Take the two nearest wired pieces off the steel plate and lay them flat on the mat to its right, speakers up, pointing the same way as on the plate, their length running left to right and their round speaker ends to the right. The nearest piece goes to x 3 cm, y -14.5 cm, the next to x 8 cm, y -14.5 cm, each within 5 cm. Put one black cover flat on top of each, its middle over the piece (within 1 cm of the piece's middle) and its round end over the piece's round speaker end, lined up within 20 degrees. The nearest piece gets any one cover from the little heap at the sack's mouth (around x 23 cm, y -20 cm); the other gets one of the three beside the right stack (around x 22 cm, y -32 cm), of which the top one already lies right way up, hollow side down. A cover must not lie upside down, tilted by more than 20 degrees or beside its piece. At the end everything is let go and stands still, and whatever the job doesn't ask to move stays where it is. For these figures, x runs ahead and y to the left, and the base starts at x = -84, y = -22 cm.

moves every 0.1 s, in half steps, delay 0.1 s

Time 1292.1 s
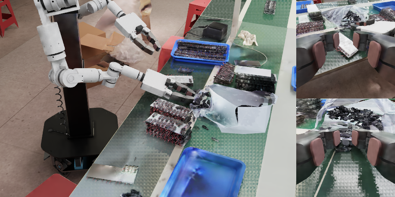C534 R557776663592533481479503402038e390726636 L508739730567546441432504426045e379726843 E500528

hold
hold
hold
hold
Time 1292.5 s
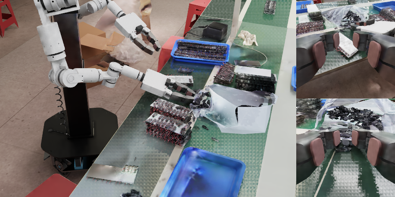C534 R557776663592533481479503402038e390726636 L508739730567546441432504426045e379726843 E500528

hold
hold
hold
hold
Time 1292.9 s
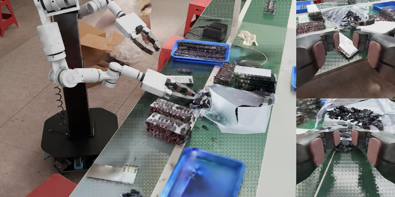C534 R557776663592533481479503402038e390726636 L508739730567546441432504426045e379726843 E500528

hold
hold
hold
hold
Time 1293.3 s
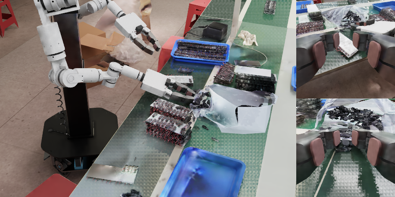C534 R557776663592533481479503402038e390726636 L508739730567546441432504426045e379726843 E500528

hold
hold
hold
hold
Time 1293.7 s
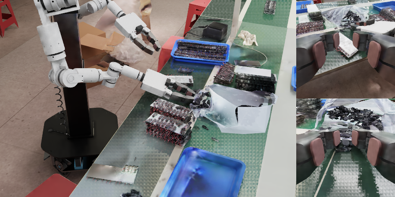C534 R557776663592533481479503402038e390726636 L508739730567546441432504426046e379726843 E500528

hold
hold
hold
hold
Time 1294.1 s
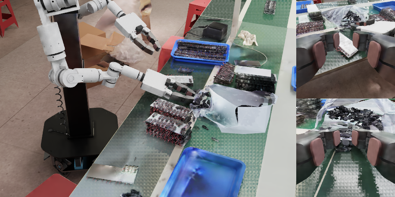C534 R557776663592533481479503402038e390726636 L508739730567546441432504426046e379726843 E500528

hold
hold
hold
R500498500
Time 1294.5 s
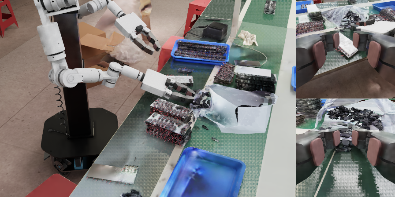C534 R557776663592533481479503402038e390726636 L508739730567546441432504426046e379726843 E500528

R500492500
R498496500499500494500
R498502498498500488500
R498506500497500490500
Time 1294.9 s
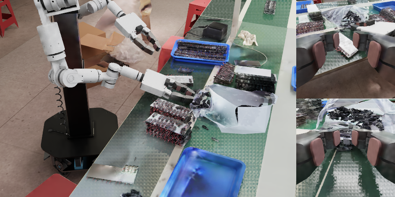C534 R556776664593531481479504402038e390726635 L508739730567546441432504426047e379726843 E500528

R500506500495500489500
R502506500496500487500
R502504502495500489500
R500504500
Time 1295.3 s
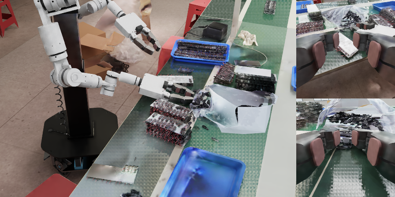C534 R556777664596522480479504402038e393726634 L508739730566546441432504426047e379726843 E500528

R500506500
R500504500
hold
hold
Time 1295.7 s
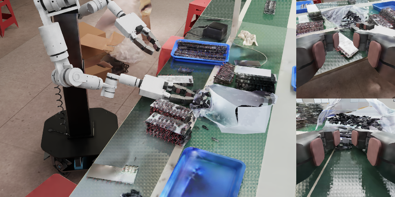C534 R556777663596520480478503402038e394726634 L508739730566546441432504427047e379726843 E500528

R500500500
R500498500
hold
hold
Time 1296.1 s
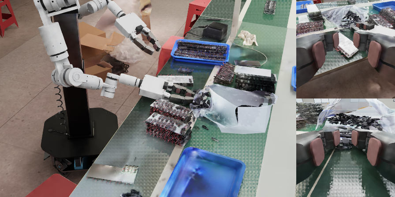C534 R556777663596520479478503402038e394726634 L508739730566546441432504427047e379726843 E500528

hold
hold
hold
hold
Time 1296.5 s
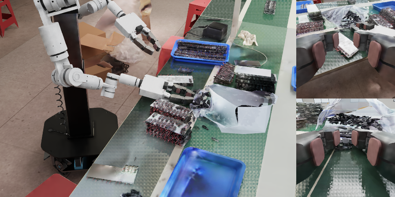C534 R556777663596520479478503402038e394726634 L508739730566546441432504427048e379726843 E500528

hold
hold
hold
hold
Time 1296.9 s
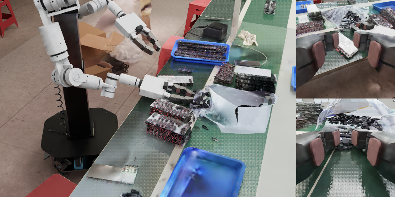C534 R556777663596520479478503402038e394726634 L508739730566546441432504427048e379726843 E500528

hold
hold
hold
hold
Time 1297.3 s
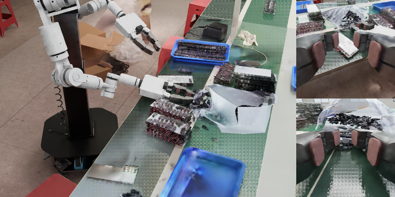C534 R556777663596520479478503402038e394726634 L508739730566546441432504427047e379726843 E500528

hold
hold
hold
hold
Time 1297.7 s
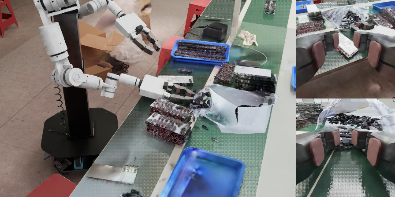C534 R556777663596520479478503402038e394726634 L508739730566546441432504427047e379726843 E500528

hold
hold
hold
hold
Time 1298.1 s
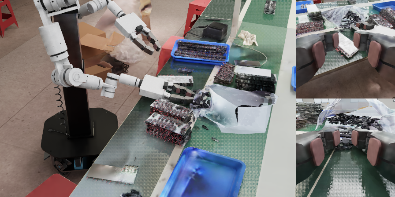C534 R556777663596520479478503402038e394726634 L508739730566546441432504427048e379726843 E500528

hold
hold
hold
hold
